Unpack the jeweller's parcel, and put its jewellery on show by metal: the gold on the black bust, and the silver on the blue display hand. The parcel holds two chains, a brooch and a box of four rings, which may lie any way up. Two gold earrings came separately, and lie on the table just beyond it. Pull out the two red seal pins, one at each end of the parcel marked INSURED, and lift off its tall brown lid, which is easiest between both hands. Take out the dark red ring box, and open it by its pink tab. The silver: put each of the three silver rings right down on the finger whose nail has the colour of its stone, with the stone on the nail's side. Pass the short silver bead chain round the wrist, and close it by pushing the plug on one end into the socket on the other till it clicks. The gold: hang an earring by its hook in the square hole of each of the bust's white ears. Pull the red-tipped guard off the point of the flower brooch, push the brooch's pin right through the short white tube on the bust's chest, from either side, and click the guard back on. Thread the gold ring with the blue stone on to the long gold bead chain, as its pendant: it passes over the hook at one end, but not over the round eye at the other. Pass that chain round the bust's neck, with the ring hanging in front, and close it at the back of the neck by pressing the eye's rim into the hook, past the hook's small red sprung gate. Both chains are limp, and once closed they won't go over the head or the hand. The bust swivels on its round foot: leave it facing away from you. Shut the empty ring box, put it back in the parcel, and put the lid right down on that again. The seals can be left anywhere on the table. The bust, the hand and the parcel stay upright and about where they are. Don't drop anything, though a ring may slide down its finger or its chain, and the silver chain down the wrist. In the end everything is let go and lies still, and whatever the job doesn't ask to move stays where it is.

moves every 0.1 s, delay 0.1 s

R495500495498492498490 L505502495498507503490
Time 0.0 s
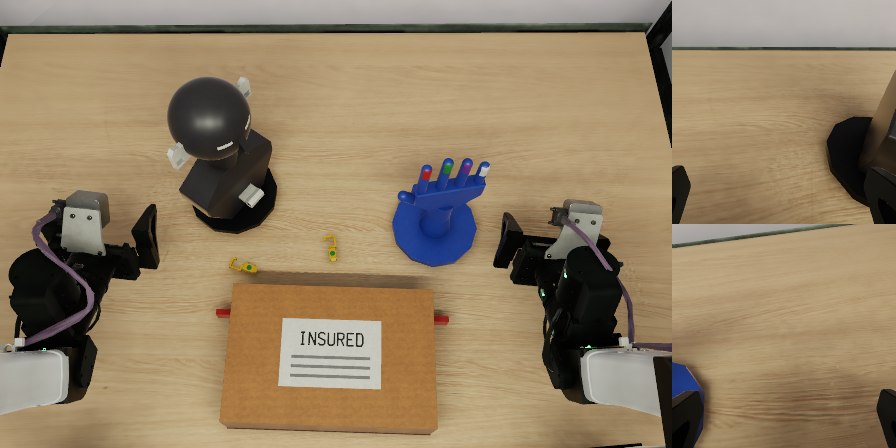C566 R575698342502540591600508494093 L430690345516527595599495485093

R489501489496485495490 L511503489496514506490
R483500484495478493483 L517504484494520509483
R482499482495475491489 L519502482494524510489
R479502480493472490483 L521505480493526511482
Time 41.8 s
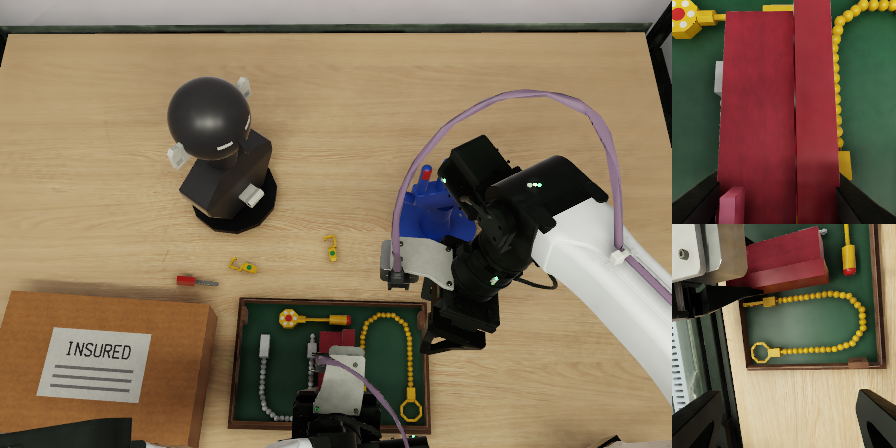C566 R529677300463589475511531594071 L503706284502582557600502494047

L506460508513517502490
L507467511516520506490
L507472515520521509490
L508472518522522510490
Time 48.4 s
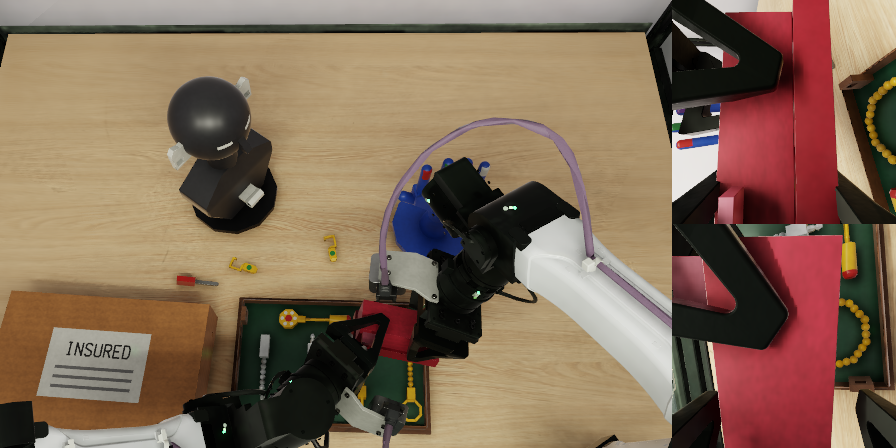C566 R526687299462589476512530595071 L516686299566534567479594473047

R496509492497501500500
R497507493497501500500
R497506492496501500500
R497506491496501500500
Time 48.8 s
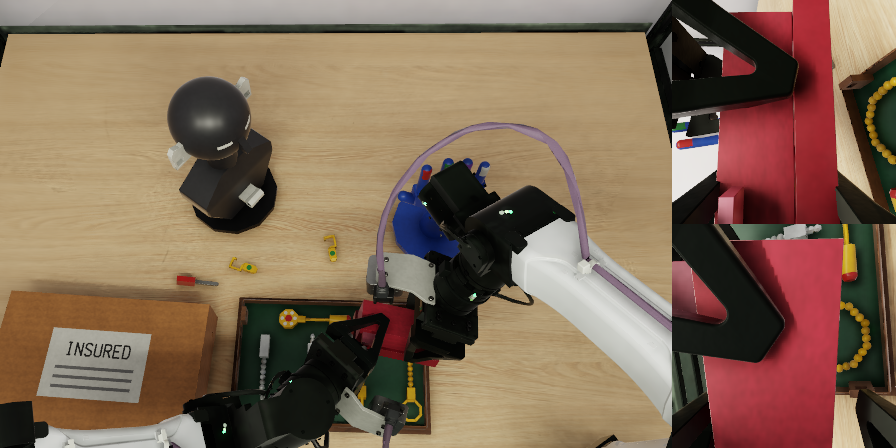C566 R525688300462589477512530595071 L516686299566534567479594473047

R498506491496501500500
R498505492497500500500
R498502495
R498500498
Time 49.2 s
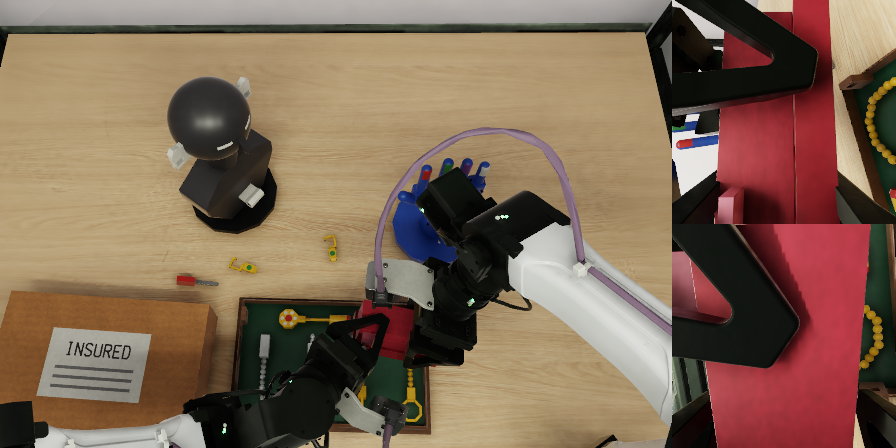C566 R525690298462589475513532594071 L516686299566534567479594473047

hold
hold
hold
hold
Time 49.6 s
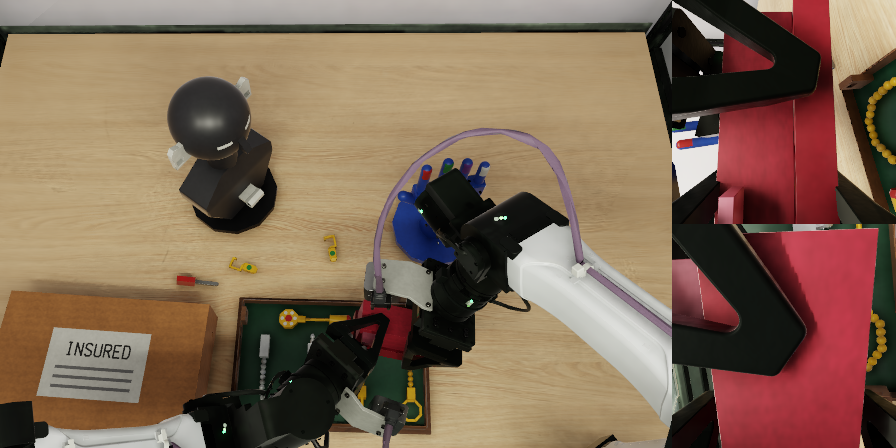C566 R525690297462589475513532594071 L516686299566534567479594473047

R500500500500500500469
R500500500500500500469
R500500500500500500480
R500500500500500500491
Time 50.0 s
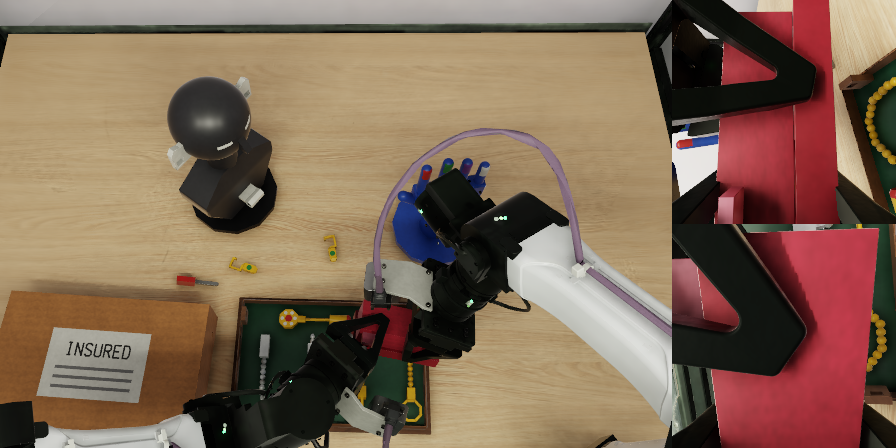C566 R525690297462589475513532594049 L516686299566534567479594473047

R500500500500500500491
R500500500500500500491
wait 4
L500500501500500500524
L500500501500500500524
L500500500500500500520
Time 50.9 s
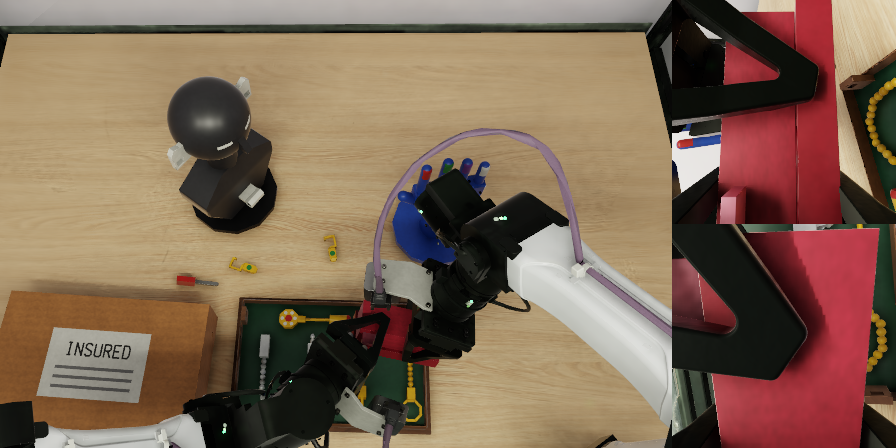C566 R525690297462589474513533593049 L516686299567533567480594473069

R499498501 L499503499
R499497502 L498505499
R499497502 L498505500
R499497502 L498505500
R499497502 L498504499
R499497502 L498504499
R499497502 L489499489
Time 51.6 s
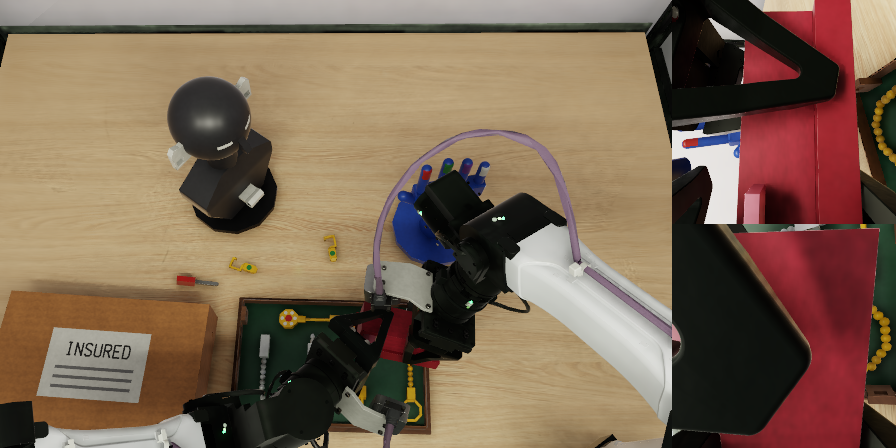C566 R525690297462589474513533593049 L516686299567533567480594473070

R499497502 L479494480
R499497502 L468488474499498500495
R499498502 L461487473498496498495
R500498502 L468495484498494499500
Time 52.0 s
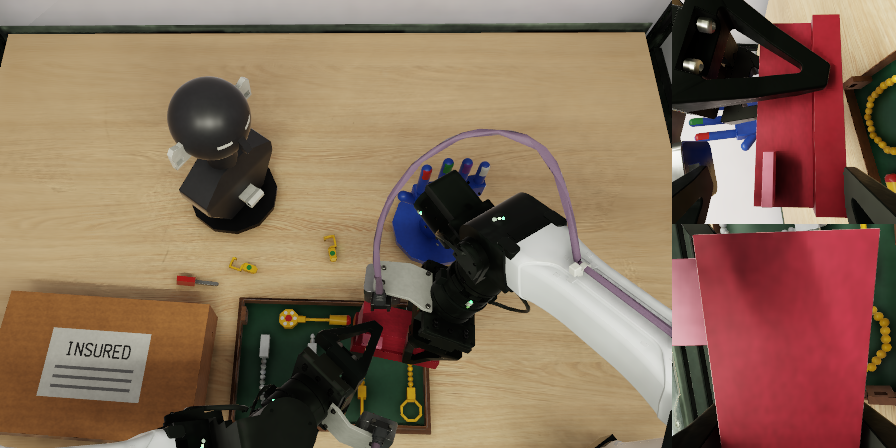C566 R525690297462589474513533593049 L511681293568532566481595474067

L472500501496489495492
L474508515494485493492
R515503498504506496490 L473510523492482490484
R529507495506513493490 L472504527492480485489
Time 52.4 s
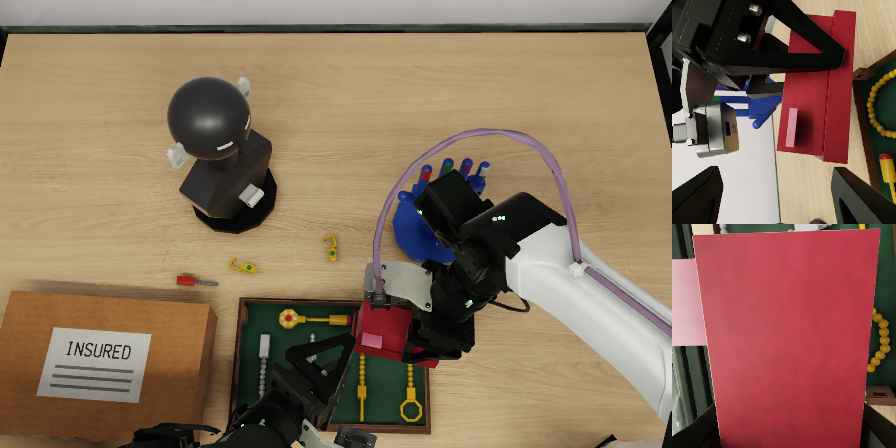C566 R525690297462589474513533593049 L505678291566529570491595470057

R529508494506513493490 L479498522495484486493
R537511492506517491490 L481493521495484484490
R540514494507519489490 L480492522495483482490
R535517494505516490490 L483493519496486485493
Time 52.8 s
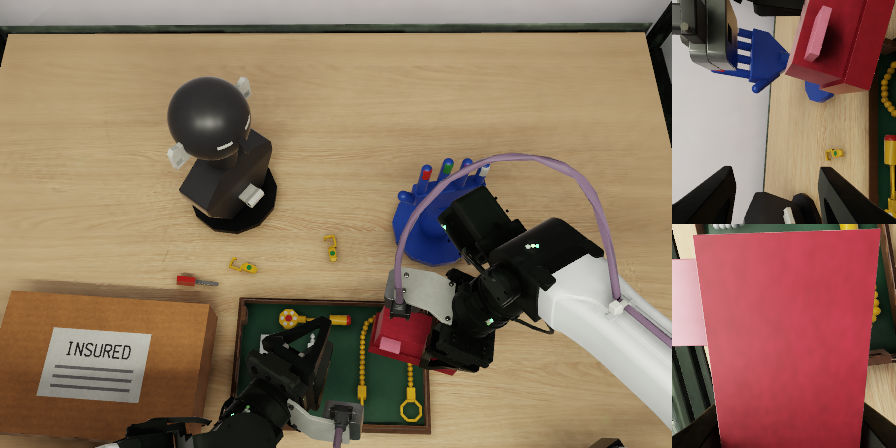C566 R532690295464592485524525594049 L500677297558526577506593464042

R539516494506518489490 L481493521496485483489
R540516496507520489490 L479494521495484483489
R535516497505517490490 L482495518496486485493
R538518495506518489490 L481495519495485485490
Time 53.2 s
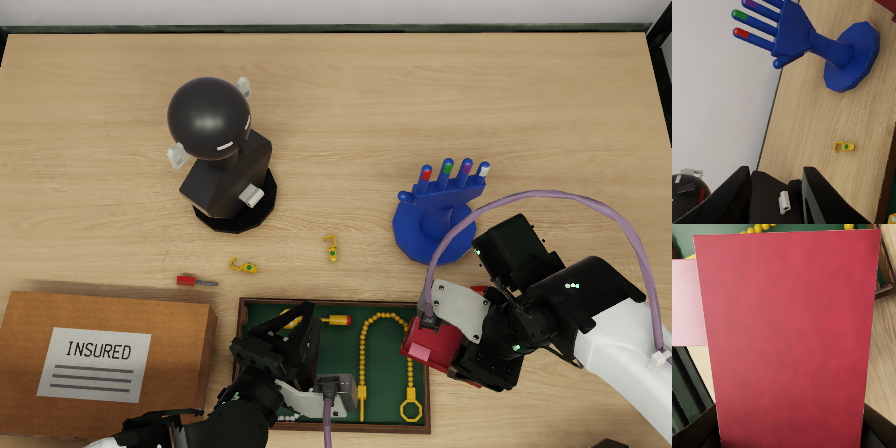C566 R544694292471596498543515589049 L495675303549521584527589462028

R540519496507518489490 L480494520495485483490
R537521495505517489490 L482495518496486485493
R534525495505514491490 L480493521496484483490
R528528498504511492490 L480491522495483481491
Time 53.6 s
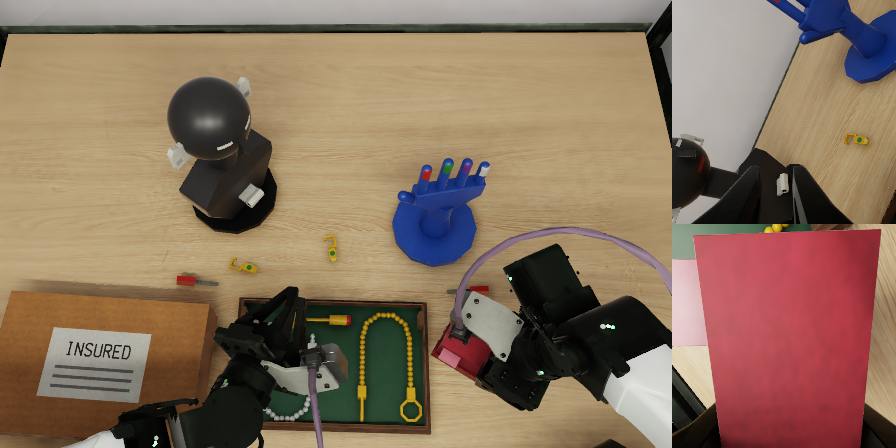C566 R552696290478597507554506584049 L491674307542520589540583462017

R525536496502508494490 L478489526495481479491
R522538498501505495490 L477487527494480477500
R515532502502503497490 L478486527494480477493
R510526505503501498490 L478488527493479477500
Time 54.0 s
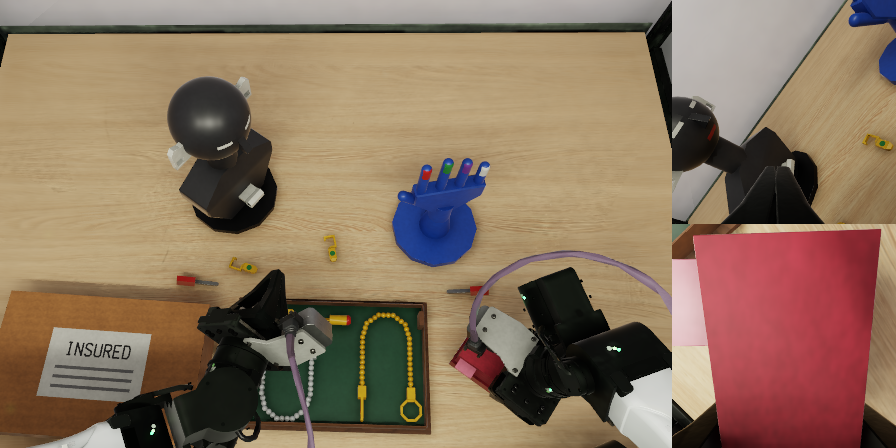C566 R558705287483598508561504579049 L486671313530517594561572467002

R506521507503499498490 L477490526493479478500
R504520506503499498490 L476492526493479479500
R504516504502499498490 L476494526493479479500
R504513503 L475496526492479480500
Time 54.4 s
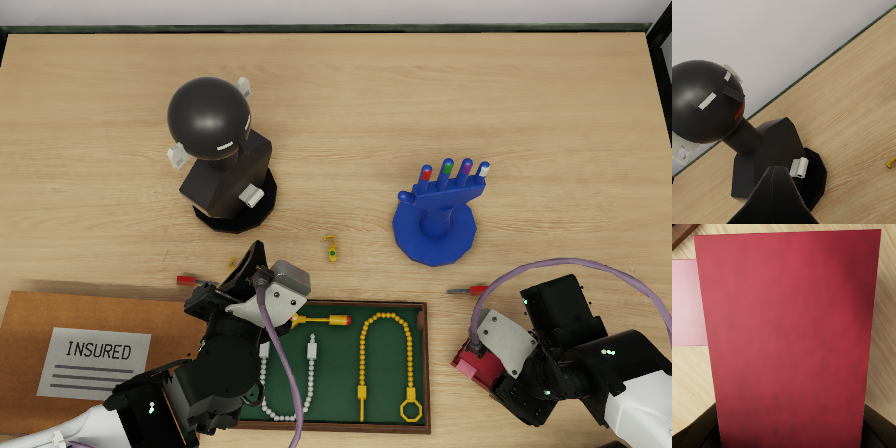C566 R559710288482598510562503579049 L479665322514518597583552479000

R504509502 L476497525492480480500
R505508502 L476498525491480481500
R505509500 L475500524491480481500
R505509499 L476501524491480481500
